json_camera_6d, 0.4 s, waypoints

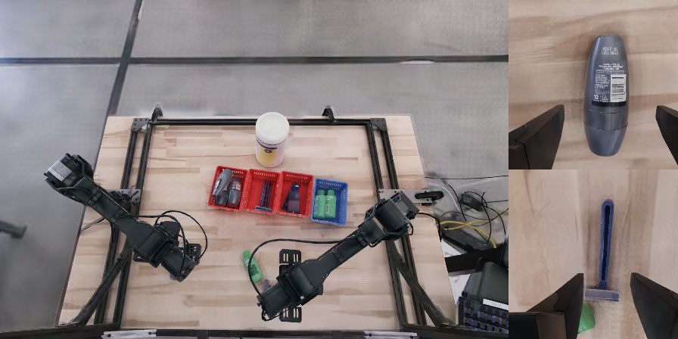R 92 348 917, -8 40 91, -5 91 -40, 32. L -247 272 953, 1 41 91, 100 6 -4, 64. Camera 1050, -1 -41 -91
{"right": {"position": [0.092, 0.348, 0.917], "rotation": [0.995, 0.081, 0.053, -0.053, 0.914, -0.402], "gripper": 0.032}, "left": {"position": [-0.247, 0.272, 0.953], "rotation": [0.067, -0.909, 0.411, 0.998, 0.057, -0.037], "gripper": 0.064}}

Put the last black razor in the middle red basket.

{"right": {"position": [0.092, 0.371, 0.962], "rotation": [0.992, 0.121, 0.033, -0.097, 0.911, -0.400], "gripper": 0.033}, "left": {"position": [-0.247, 0.272, 0.953], "rotation": [0.067, -0.909, 0.411, 0.998, 0.057, -0.036], "gripper": 0.064}}
